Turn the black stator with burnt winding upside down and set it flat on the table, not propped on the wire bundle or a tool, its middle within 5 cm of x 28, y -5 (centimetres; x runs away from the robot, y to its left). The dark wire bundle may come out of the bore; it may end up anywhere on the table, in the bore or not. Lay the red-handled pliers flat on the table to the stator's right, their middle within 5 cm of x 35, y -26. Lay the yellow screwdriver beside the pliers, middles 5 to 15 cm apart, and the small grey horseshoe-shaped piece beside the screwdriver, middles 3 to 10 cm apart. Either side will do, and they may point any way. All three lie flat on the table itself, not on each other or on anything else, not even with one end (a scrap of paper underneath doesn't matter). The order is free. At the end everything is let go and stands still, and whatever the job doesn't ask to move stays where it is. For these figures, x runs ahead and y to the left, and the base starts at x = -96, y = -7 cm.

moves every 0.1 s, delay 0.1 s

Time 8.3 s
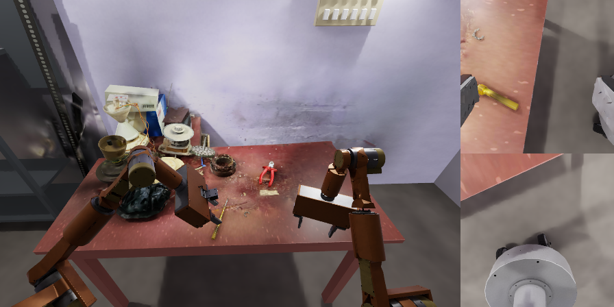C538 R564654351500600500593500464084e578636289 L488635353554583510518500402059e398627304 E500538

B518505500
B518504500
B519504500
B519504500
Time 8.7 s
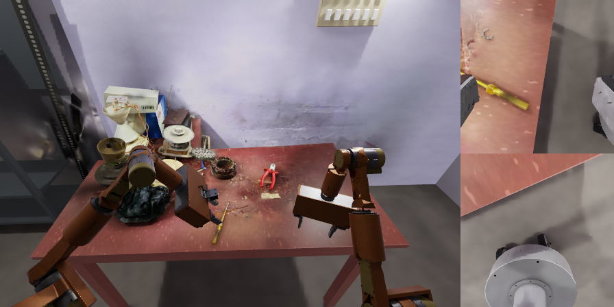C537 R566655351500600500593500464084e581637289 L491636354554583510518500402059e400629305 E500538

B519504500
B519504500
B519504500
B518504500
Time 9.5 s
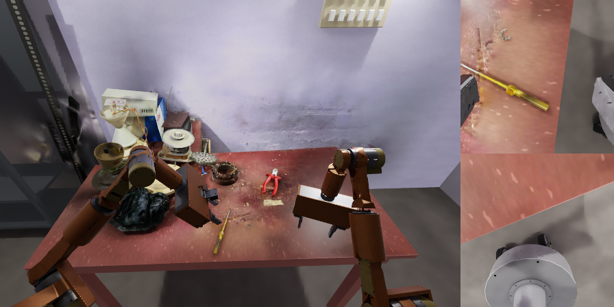C538 R566654350500600500593500464084e581636288 L491634352554583510518500402059e400627304 E500538

B519504500
B519504500
B518504500
B518504500
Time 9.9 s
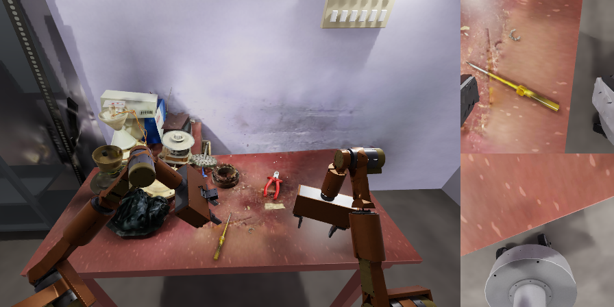C538 R566656351500600500593500464084e581637288 L491636353554583510518500402059e400629305 E500538

B518504500
B519504500
B519504500
B519505500
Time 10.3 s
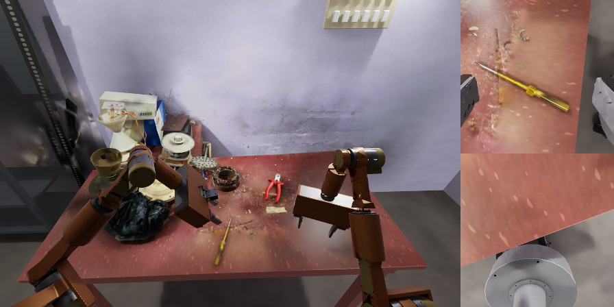C537 R564654352500600500593500464084e579636290 L489635355554583510518500402059e398627307 E500538

B519505500
B518504500
B518504500
B518504500
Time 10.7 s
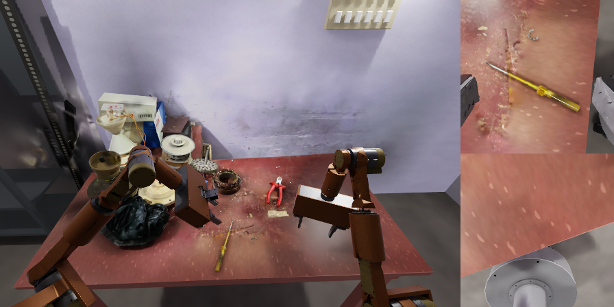C538 R567656350500600500593500464084e582638288 L492637352554583510518500402059e401629304 E500538

B519504500
B519504500
B519504500
B519504500
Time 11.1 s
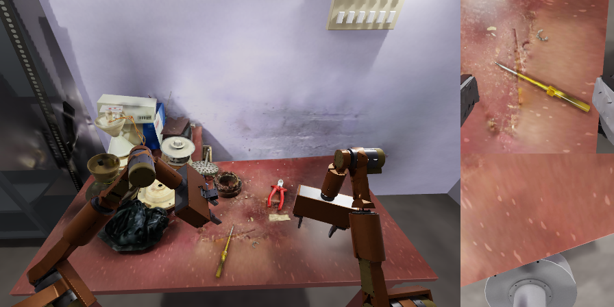C538 R568657350500600500593500464084e582639287 L492638352554583510518500402059e402630303 E500538

B519504500
B518504500
B518504500
B518504500
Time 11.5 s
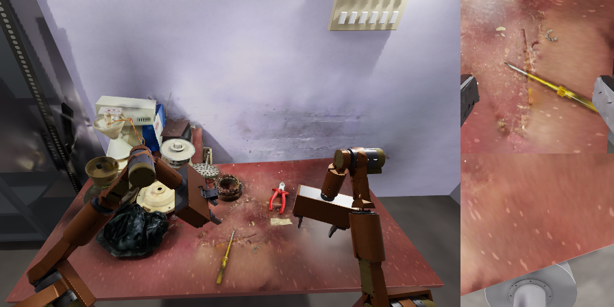C537 R563655352500600500593500463084e577636290 L488635355554583510517500402059e397628307 E500538

B519504500
B519504500
B519504500
B519504500
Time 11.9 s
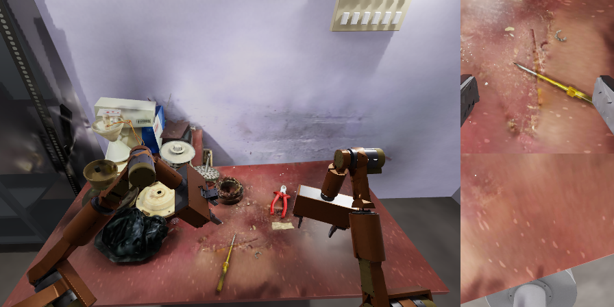C538 R566656351500600500594500465084e581638289 L491637353554583511519500402059e400630304 E500538

B518504500
B518505500
B518505500
B519504500
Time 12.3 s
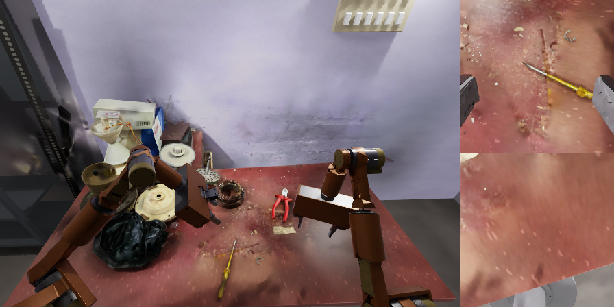C538 R568657351500600500593500464084e583639289 L493638353554583510518500402059e402630305 E500538

B519504500
B519504500
B519504500
B519504500
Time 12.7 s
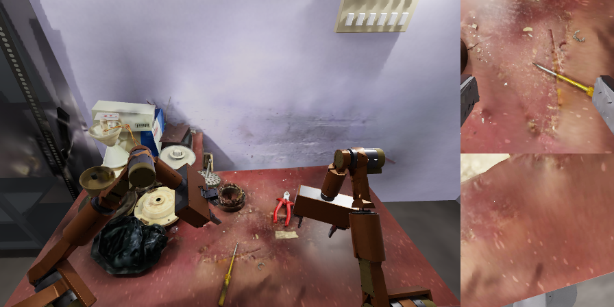C537 R565653353500600500593500464084e580635291 L490633355554583510518500402059e399626307 E500538

B519504500
B518504500
B518504500
B518504500
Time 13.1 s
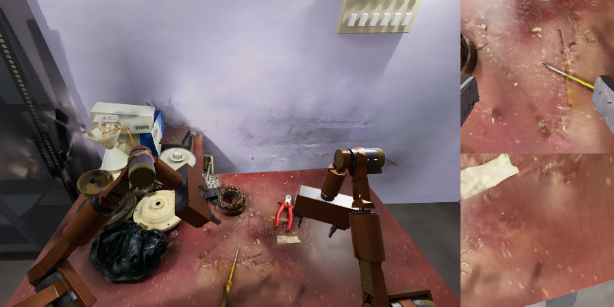C537 R565654352500600500593500464084e579636289 L490635354554583510518500402059e399627306 E500538

B518504500
B519504500
B519504500
B519504500
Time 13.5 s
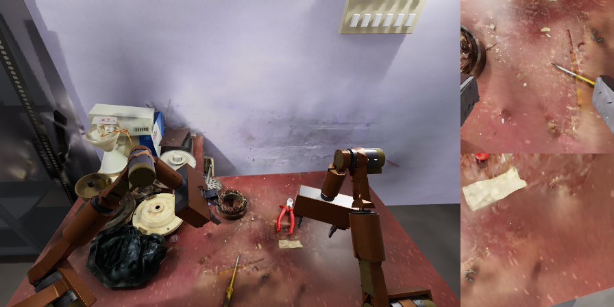C538 R566656356500600500593500464084e580638294 L490637359554583510518500402059e400630311 E500538

B519504500
B519504500
B518504500
B518504500
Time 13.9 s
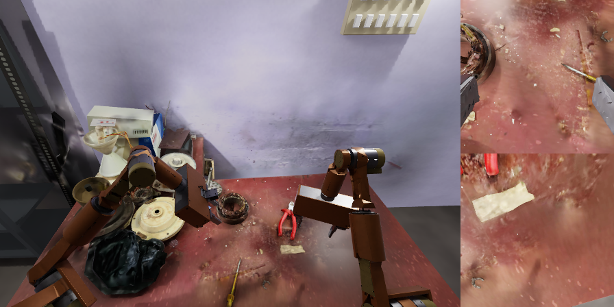C538 R566658348500600500593500464084e580640286 L490639350554583510518500402059e399632302 E500538

B518504500
B519504500
B519505500
B519505500
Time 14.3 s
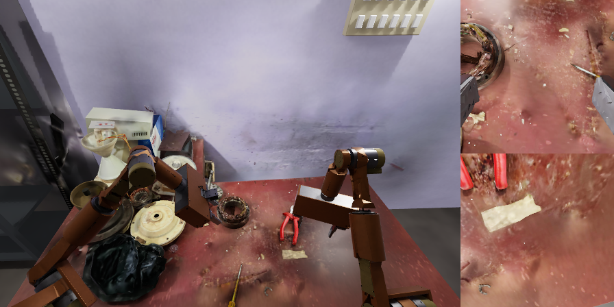C538 R565656352500600500594500465084e580637290 L490636354554583511519500402059e399629305 E500538

B519505500
B518504500
B518504500
B518504500
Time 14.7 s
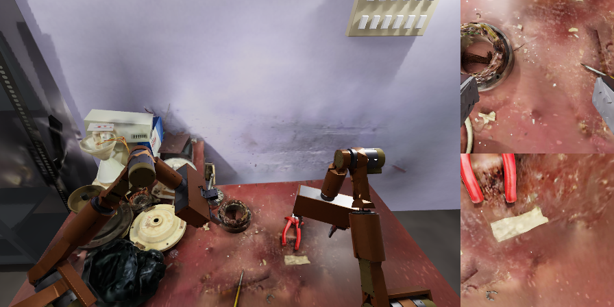C538 R568657350500600500593500464084e582639288 L492638353554583510518500402059e401631305 E500538

B519504500
B519504500
B519504500
B519504500
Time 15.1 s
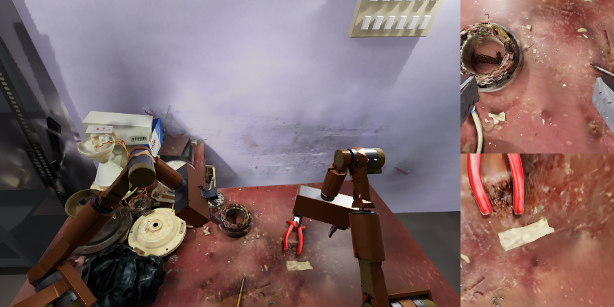C538 R569655345500600500593500464084e583637283 L494636348554583510518500402059e403628300 E500538

B518504500
B518504500
B518504500
B519504500
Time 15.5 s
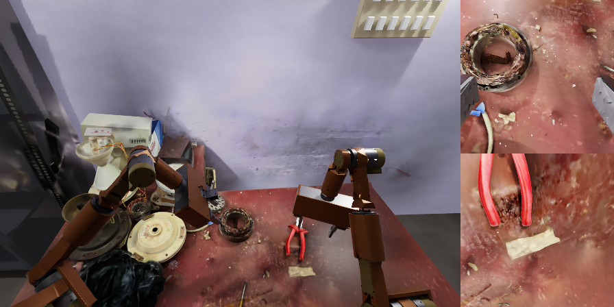C538 R566655351500600500593500464084e580637289 L491636354554583510518500402059e399628307 E500538

B519504500
B519504500
B519504500
B518504500
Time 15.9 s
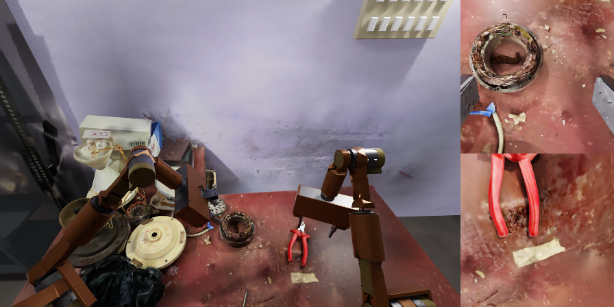C538 R568654353500600500594500465084e583636291 L492635355554583511519500402059e402628306 E500538

B518504500
B514503500
B509503500
hold
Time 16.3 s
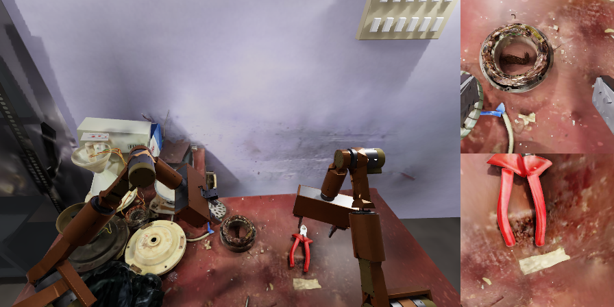C537 R569654354500600500593500464084e583636291 L494635356554583510518500402059e403627308 E500538

hold
hold
E500620
E500620
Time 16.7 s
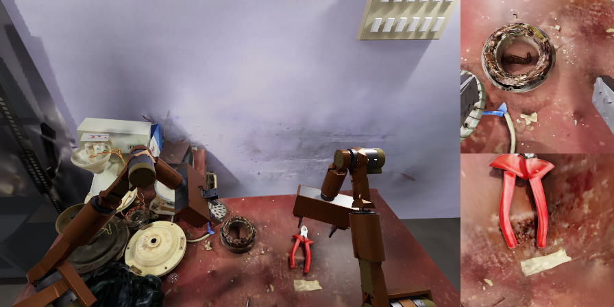C537 R569654353500600500593500464084e583636291 L494635356554583510518500402059e403627308 E500541

E500577
E500521
hold
hold
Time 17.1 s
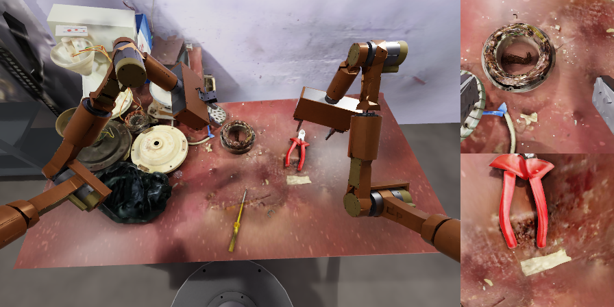C561 R565648350500600500593500464084e579630288 L489629353554583510518500402059e399622304 E500562

R499507501
R497514501
R494527500499499501500
R491538500
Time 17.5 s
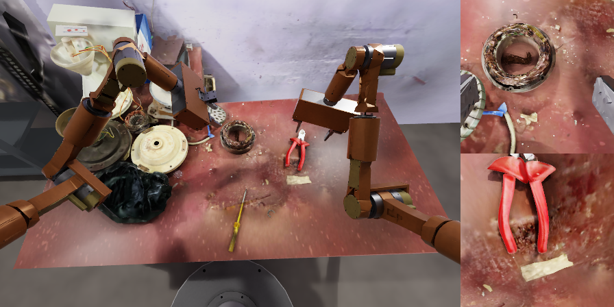C561 R564652351500600500593500464084e579631286 L489629353554583510518500402059e399622304 E500562

R491542500
R492541500e509510486
R496530499e512508491
R500520499
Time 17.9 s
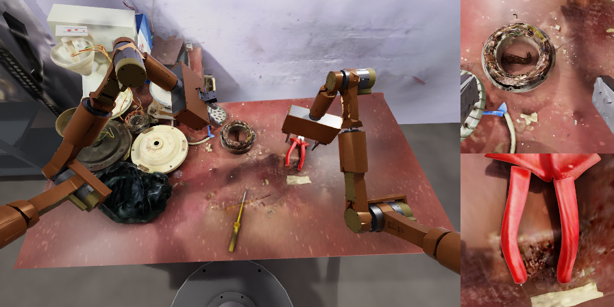C561 R560669351499600499594501465084e580635280 L489629353554583510518500402059e399622304 E500562

R500509499
R500502499
hold
hold
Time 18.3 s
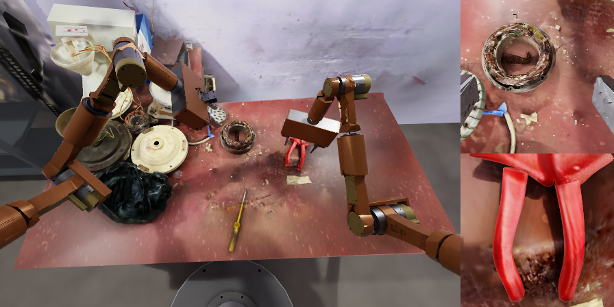C561 R560672351499600500594500465084e582636279 L489629353554583510518500402059e399622304 E500562

R501507500500499500500
R502513500
R501514499
R500512500
R500511500e509503498
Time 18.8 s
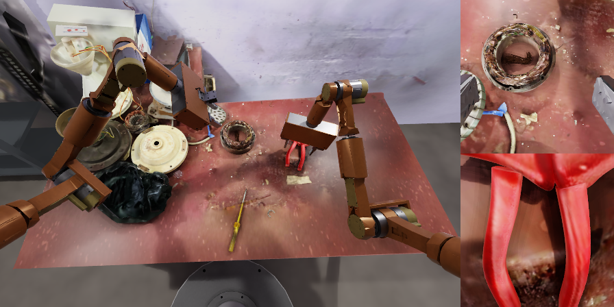C561 R560676351499600500594500466084e582637277 L489629353554583510518500402059e399622304 E500562

R501510500e510503499
R502506500500500499460
R500502499500500499460
R500500500500500500460
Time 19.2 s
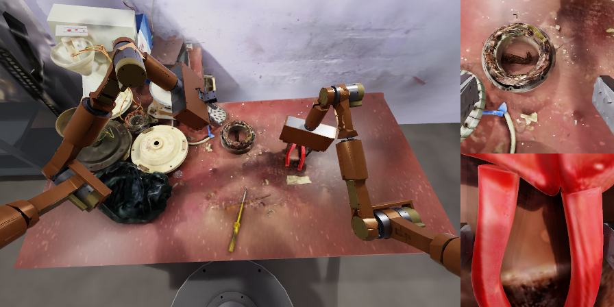C561 R560680351500600499594500466062e585637277 L489629353554583510518500402059e399622304 E500562

R500500500500500500460
R500500500500500500460
R500500500500500500460
hold
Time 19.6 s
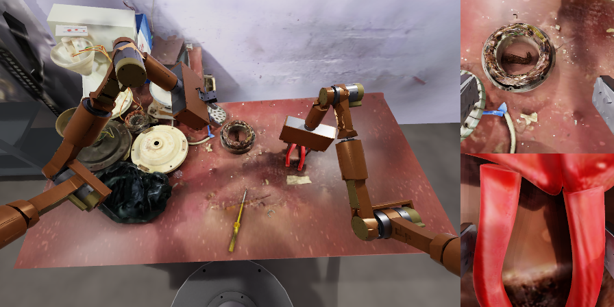C561 R560680351500600499594500466059e584637277 L489629353554583510518500402059e399622304 E500562

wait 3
R500493500
R500485500
R499478506500507500490
R498475512501514500490
R495480521501521500490
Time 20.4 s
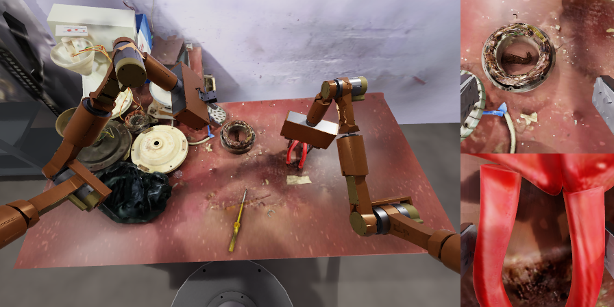C561 R561674352501600499591499459059e583636280 L489629353554583510518500402059e399622304 E500562

R493487527500527500490e487484523
R493493529500529500490e489484523
R495496529501529500490
R495498528501529500490
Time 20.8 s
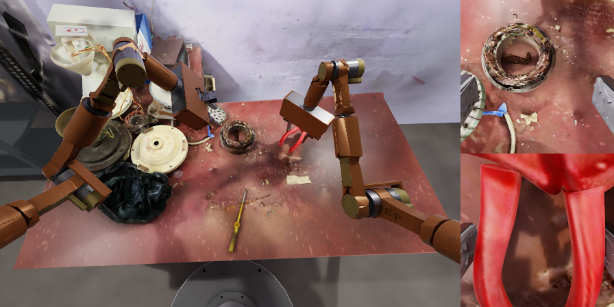C561 R559669363501600499567499426059e577629289 L489629353554583510518500402059e399622304 E500562

R493498527500529501490
R493500528500528501490
R494502530500528500490e497482522
R494509525500524500490e502486519
